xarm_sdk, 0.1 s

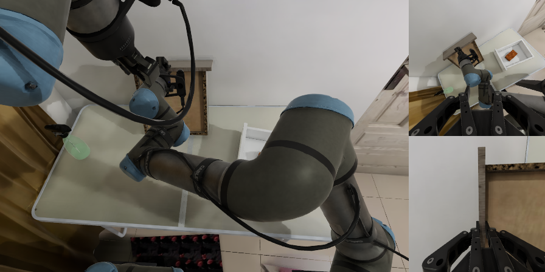R 685 206 314, 93 -2 -37, -37 1 -93, 15. L 359 169 559, 39 0 -92, -49 -85 -21, 50. Camera 5 -1 853, 57 8 -82, 5 -100 -7
right.set_servo_cartesian([684.7, 206.3, 313.6, -111.7, -0.1, -91.3])
right.set_gripper_position(149)
left.set_servo_cartesian([359.2, 168.6, 559.4, -167.4, -19.0, -34.4])
left.set_gripper_position(485)

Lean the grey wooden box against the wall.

right.set_servo_cartesian([688.0, 207.5, 308.8, -111.7, -0.2, -91.5])
right.set_gripper_position(486)
left.set_servo_cartesian([359.1, 168.7, 559.3, -167.4, -19.0, -34.4])
left.set_gripper_position(486)
